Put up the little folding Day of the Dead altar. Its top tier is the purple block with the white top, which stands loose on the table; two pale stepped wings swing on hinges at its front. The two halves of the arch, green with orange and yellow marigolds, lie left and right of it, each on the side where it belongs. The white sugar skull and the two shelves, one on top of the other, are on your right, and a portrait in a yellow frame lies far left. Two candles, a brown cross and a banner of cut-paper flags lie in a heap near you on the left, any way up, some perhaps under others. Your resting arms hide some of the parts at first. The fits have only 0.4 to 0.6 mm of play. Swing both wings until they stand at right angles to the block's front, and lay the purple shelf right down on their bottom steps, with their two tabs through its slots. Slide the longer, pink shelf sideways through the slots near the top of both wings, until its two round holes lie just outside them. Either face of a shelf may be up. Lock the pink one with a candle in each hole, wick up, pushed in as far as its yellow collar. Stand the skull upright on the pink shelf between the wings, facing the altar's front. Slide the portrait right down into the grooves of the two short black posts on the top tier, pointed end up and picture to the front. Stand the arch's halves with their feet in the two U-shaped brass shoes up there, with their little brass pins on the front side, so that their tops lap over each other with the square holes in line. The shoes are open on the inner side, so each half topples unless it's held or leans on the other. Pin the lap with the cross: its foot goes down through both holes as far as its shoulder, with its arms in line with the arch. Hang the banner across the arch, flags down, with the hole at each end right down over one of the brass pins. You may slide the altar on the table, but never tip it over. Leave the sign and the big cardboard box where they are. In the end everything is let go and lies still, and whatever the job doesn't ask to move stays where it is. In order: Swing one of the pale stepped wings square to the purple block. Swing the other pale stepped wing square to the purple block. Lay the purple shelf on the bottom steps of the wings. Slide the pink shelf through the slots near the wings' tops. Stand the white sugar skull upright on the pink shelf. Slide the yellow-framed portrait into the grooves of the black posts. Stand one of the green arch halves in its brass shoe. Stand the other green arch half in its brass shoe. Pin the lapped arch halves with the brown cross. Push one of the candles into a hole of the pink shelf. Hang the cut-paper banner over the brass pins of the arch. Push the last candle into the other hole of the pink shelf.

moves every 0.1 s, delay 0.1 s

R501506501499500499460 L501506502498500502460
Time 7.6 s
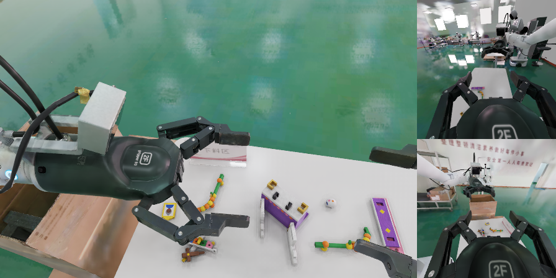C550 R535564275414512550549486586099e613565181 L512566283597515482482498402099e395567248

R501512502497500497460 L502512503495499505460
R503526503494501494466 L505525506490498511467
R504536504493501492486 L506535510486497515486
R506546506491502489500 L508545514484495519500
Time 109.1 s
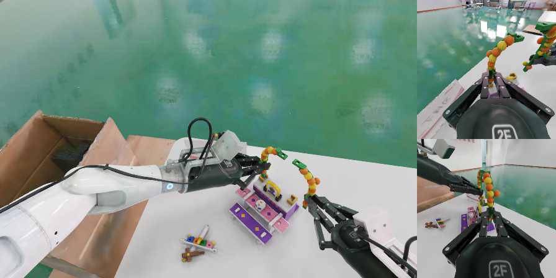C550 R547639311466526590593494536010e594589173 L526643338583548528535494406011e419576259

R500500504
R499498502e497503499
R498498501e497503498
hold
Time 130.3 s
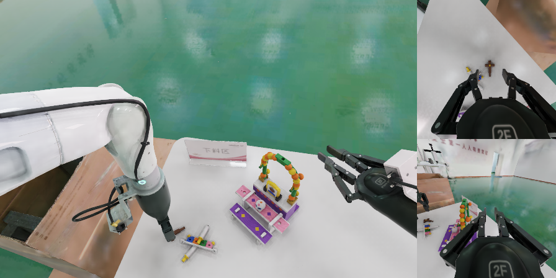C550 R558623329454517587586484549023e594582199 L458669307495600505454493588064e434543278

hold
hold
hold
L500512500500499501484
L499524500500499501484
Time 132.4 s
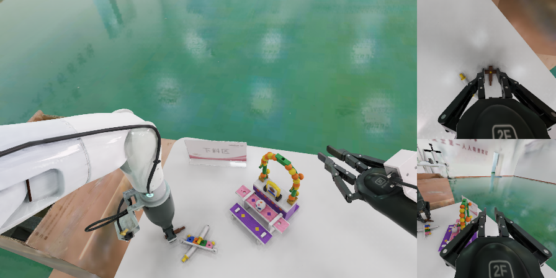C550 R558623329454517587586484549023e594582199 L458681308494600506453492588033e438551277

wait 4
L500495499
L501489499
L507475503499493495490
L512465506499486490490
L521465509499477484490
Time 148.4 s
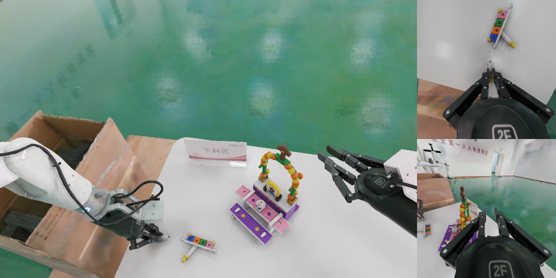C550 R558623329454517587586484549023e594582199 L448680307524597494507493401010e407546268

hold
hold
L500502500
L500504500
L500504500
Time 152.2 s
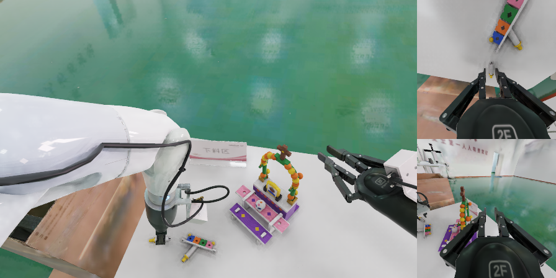C550 R558623329454517587586484549023e594582199 L450679308469595491512495401026e454544279

L501507499e495509499
L502503499e495505499
L499501499500500500475
L498500499500500500475
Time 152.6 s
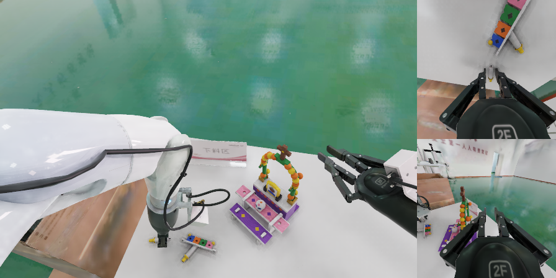C550 R558623329454517587586484549023e594582199 L450681307470595491512494401021e453547278

L499500500500500500485
L500500502500500500492
L500500500500501500492
L501501497500500500491
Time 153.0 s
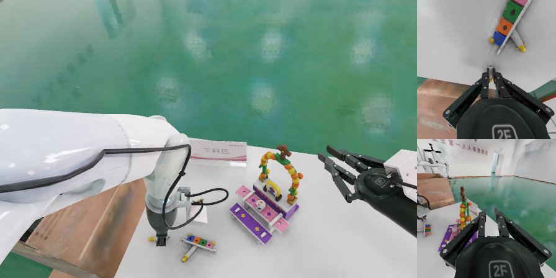C550 R558623329454517587586484549023e594582199 L450681307470595491512494401010e453547278

hold
hold
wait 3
L500494500
L500488500
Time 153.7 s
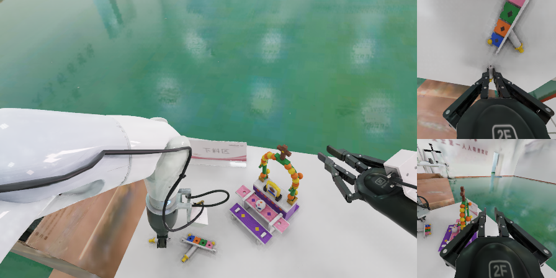C550 R558623329454517587586484549023e594582199 L450681307470595491512494401010e452546278

L507478505500500492491
L514472507499501485491
L524476514500499475491
L532483513500498468491
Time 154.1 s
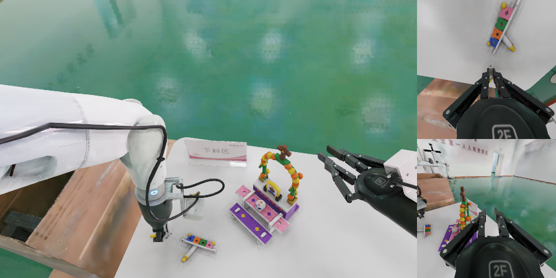C550 R558623329454517587586484549023e594582199 L455673308484598490508491401010e440540279

L530486513502494466491
L529487512503492466491
L529488511505490467491
L528488512506487468491
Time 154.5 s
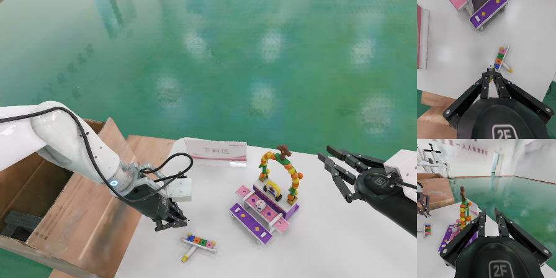C550 R558623329454517587586484549023e594582199 L469667314532594494507491401010e414544271

L529488512508487469491
L530488513510485470491
L534487513510482472491e480552452
L535487512510481473491
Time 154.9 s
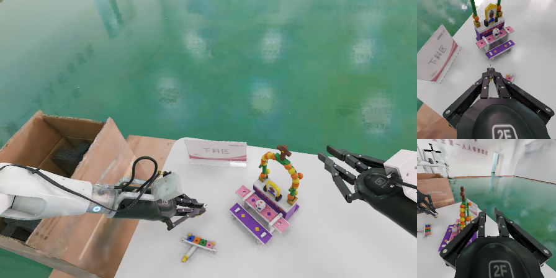C550 R558623329454517587586484549023e594582199 L483661320569570515522500402010e400562255

L539486513510479475491
L543487512507476475491
L546487513504476478491
L545491514501476481491
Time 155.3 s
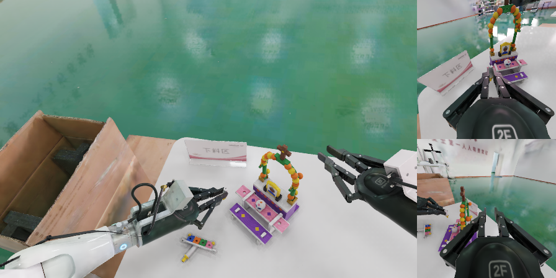C550 R558623329454517587586484549023e594582199 L499654326579539547550503413010e402584235

L534498512500485487491
L522509506498493493491
L510507507500497498491
L509500505
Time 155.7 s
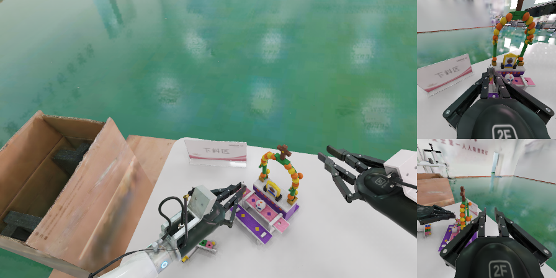C550 R558623329454517587586484549023e594582199 L510656330574529561565495424010e417598224

L503500503
L502498502
L502498501
L501498500
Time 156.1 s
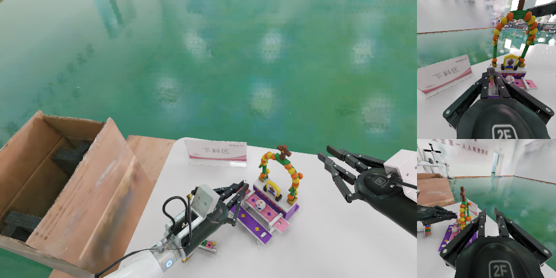C550 R558623329454517587586484549023e594582199 L511656331574528562565495424010e419599225

L501498500
hold
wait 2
L499501501
L497502501
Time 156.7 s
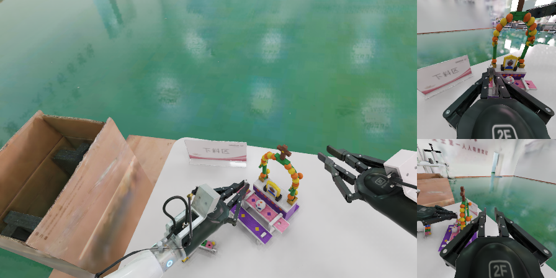C550 R558623329454517587586484549023e594582199 L511656331574527562565495424010e419599225

L497502501
L497501501
L499502501
L500503501
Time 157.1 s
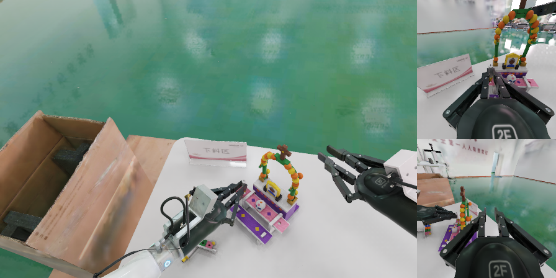C550 R558623329454517587586484549023e594582199 L510657331574527562565495424010e420599225

L502503500
L502502500
L502501500
L501501500
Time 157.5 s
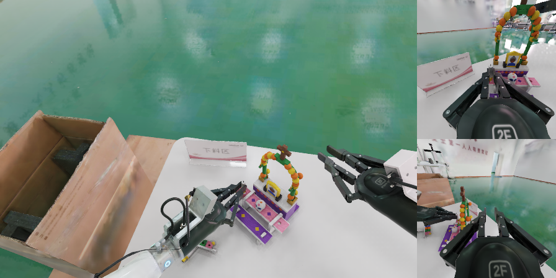C550 R558623329454517587586484549023e594582199 L509659331574527562565495424010e421600226

L502502499
L501503499
L501503500
L501502500
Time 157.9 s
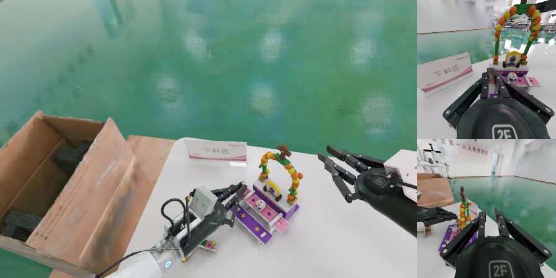C550 R558623329454517587586484549023e594582199 L510659331574527562565495424010e422600226

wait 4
L500502500
L500503500
L499503500
L499503499
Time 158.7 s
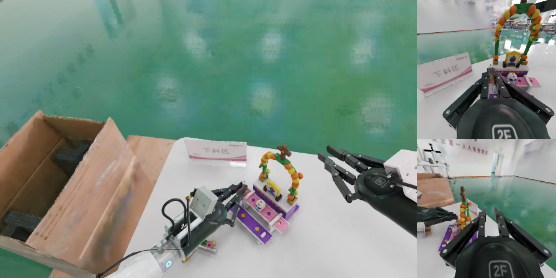C550 R558623329454517587586484549023e594582199 L510659331574527562565495424010e423600227

L499503499
L499503499
L499503499
L499503500
L499503500
hold
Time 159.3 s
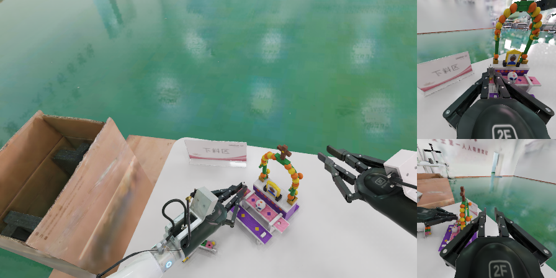C550 R558623329454517587586484549023e594582199 L510660331574527562565495424010e423600227

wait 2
L501502499
L502505498
L502506498
L503506498
